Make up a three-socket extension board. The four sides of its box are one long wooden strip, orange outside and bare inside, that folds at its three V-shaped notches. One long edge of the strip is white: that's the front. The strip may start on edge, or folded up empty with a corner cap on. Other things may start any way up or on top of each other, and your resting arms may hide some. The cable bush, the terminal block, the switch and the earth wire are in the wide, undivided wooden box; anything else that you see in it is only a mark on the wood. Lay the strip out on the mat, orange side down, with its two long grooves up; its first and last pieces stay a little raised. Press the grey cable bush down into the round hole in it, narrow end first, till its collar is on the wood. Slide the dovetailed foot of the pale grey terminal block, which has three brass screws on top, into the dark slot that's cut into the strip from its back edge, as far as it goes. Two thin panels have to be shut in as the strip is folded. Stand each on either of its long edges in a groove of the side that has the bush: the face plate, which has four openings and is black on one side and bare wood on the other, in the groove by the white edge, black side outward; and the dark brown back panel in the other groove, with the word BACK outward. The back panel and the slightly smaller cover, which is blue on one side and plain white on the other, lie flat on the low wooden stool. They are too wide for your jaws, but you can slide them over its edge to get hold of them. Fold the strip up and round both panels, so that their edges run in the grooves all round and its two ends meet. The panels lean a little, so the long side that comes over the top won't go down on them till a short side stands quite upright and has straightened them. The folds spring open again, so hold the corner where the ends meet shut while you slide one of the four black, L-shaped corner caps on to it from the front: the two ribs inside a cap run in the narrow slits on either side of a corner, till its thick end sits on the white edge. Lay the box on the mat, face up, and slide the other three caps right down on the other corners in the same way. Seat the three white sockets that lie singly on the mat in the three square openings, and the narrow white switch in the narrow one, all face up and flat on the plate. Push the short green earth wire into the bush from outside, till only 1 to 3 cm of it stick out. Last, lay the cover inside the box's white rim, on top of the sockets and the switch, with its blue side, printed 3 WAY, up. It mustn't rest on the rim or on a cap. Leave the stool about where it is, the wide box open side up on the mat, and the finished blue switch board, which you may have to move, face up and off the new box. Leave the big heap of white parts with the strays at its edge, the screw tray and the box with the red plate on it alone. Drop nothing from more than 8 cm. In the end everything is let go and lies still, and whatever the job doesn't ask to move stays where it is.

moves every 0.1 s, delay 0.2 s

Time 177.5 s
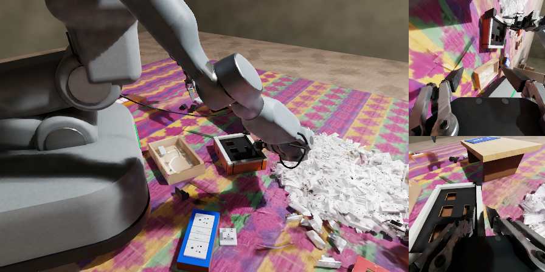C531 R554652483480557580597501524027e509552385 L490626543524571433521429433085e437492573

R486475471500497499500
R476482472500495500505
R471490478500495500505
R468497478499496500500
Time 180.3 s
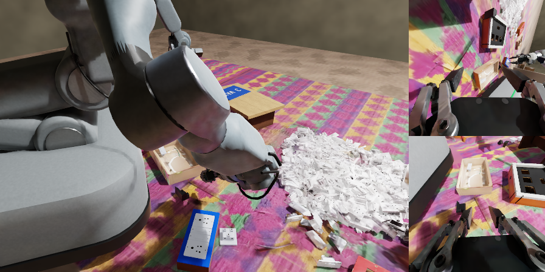C531 R501645425465567565588499548041e486534323 L490626543524571433521429433085e437492573

R482504484e490497493
R489511491499498500500
R491517491
R489520490498499500500
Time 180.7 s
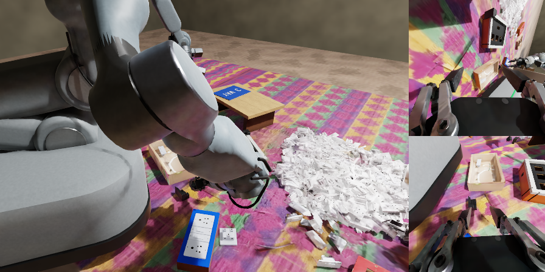C531 R493647418462568563586499552045e483532320 L490626543524571433521429433085e437492573

R490518490497498501500
R494512494
R496510497
R497509500
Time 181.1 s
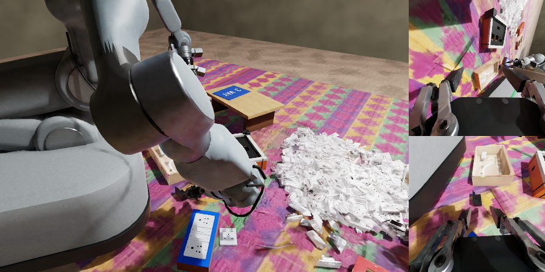C531 R490654415461569561584500554045e482535322 L490626543524571433521429433085e437492573

R496508503
R496507502
R496507501
R496507501
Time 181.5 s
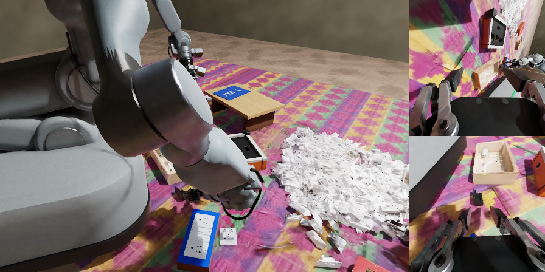C531 R489657416461570560584500554045e482537324 L490626543524571433521429433085e437492573

R496506500
R498503499
R499502498
R499501498
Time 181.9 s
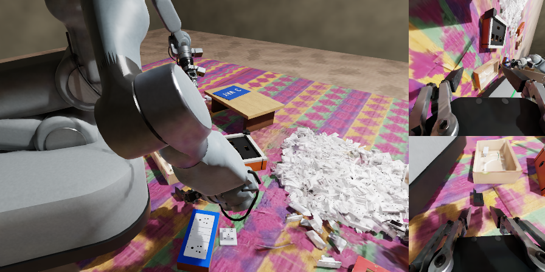C531 R487659417461570560584500554045e482539325 L490626543524571433521429433085e437492573

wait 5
R497505504500499499500
R495509507
R493508509
R496505504
R497505503
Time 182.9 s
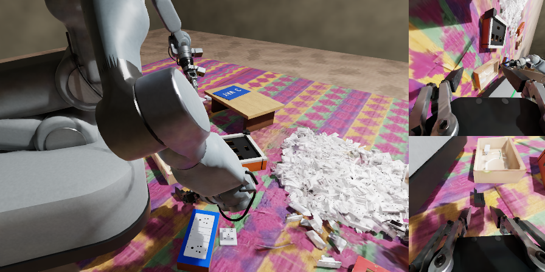C531 R486661419461570560583500555045e481540326 L490626543524571433521429433085e437492573

R497506504
R496505506
R497505505
R497505505
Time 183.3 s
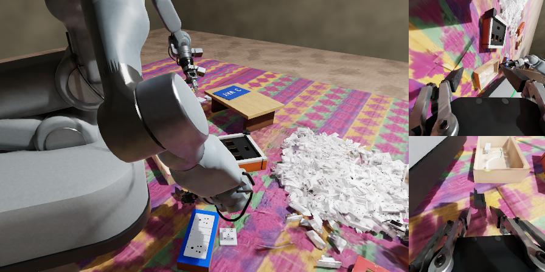C531 R485663420461570560583500555045e481542328 L490626543524571433521429433085e437492573

R497505504
R499503502500500500460
R500501501500500500460
R500500500500500500467
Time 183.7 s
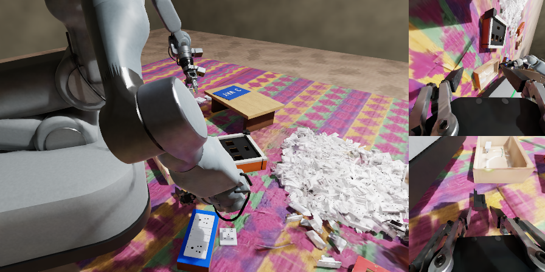C531 R484665422461570560583500555039e481543329 L490626543524571433521429433085e437492573

R500500501500500500473
R500500501500500500473
R500500501500500500473
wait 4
R501480501499499498490
R503461501499498496490
R507453506498494490490
